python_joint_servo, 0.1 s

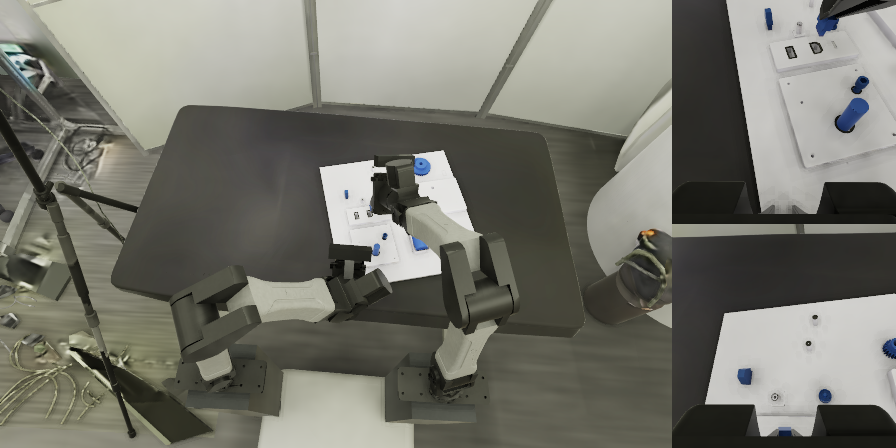R joints 17 105 64 -1 -6 11, 435 -92 63, 68 31 -67, 23 -95 -21, 9. L joints -64 100 51 -13 -40 -52, 229 -31 19, 74 -3 -68, -4 -100 1, 15. Camera -95 -15 934, 47 2 -88, 5 -100 0
right.servo_j([0.292, 1.830, 1.114, -0.020, -0.101, 0.195])
right.gripper.move(0.009)
left.servo_j([-1.117, 1.750, 0.891, -0.235, -0.706, -0.906])
left.gripper.move(0.015)

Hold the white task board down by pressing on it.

right.servo_j([0.306, 1.810, 1.079, 0.013, -0.090, 0.210])
right.gripper.move(0.000)
left.servo_j([-1.105, 1.772, 0.877, -0.233, -0.672, -0.911])
